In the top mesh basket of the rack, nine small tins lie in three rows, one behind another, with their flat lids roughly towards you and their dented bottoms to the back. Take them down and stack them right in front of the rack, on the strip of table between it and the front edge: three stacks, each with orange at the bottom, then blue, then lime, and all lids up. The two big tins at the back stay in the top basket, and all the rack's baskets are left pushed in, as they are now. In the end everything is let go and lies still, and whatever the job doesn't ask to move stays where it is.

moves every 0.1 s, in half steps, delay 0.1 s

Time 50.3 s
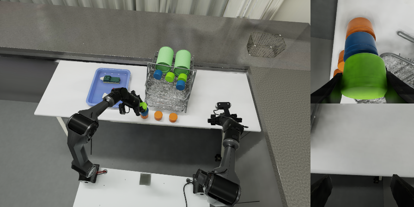C558 R591707359517577562598483495073 L485728385547587516475495597051

L521514497490492489490
L520514494490492489490
L520514494490492489490
L520514496490492489490
L520510496490492489490
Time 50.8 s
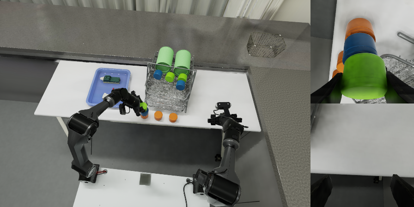C558 R591707359517577562598483495073 L486729385548586516474496596051

L515504496493494492490
L511500496496496494490
L506498496
L504498497
hold
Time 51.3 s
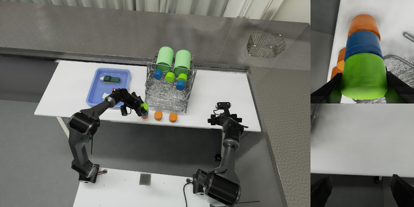C558 R591707359517577562598483495073 L488730384551585515471500596051

hold
hold
L501500498500502500506
L503502499
L503502499500500500516
L501504498500500500516
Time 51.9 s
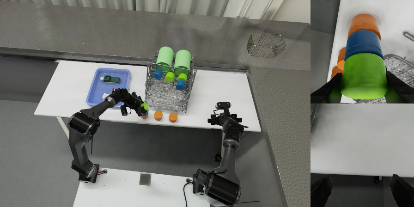C558 R591707359517577562598483495073 L488730384551585515471500596056

L500502500500500500510
L498500499
L485486495
L471472491
L466442492520526514500
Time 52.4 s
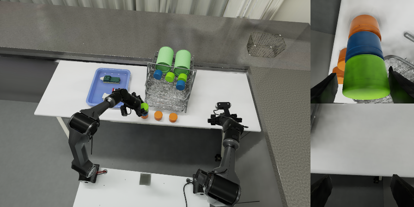C558 R591707359517577562598483495073 L487729384551585515471500596066

L466418497539552530500
L482412514562576547500
L496416527573588555500
L516426541579592562500
L524432552581594568500
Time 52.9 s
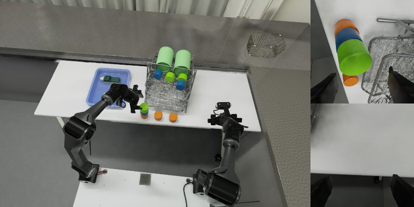C558 R591707359517577562598483495073 L485714387538589526521464591066

L531436564581592572500
L533442574581590577500
L537446580582586579500
L541442586583586582500
L545442595584584585500
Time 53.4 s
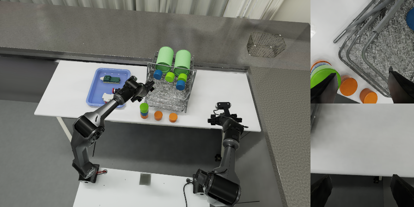C558 R591707359517577562598483495073 L493705398521584550584458534066

L551440602585584587500
L552448609582580584500
L554456613578576582500
L542466598563554559500
L530468581548536539500
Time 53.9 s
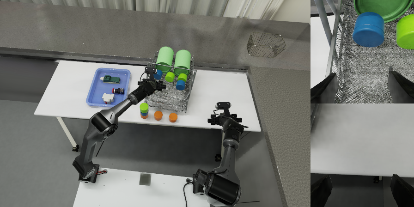C558 R591707359517577562598483495073 L503706417515568572596506474066

L516458554534518516500
L509444533528512507500
L499436524523508502500
L497432521523506502500
L497434521523504502500
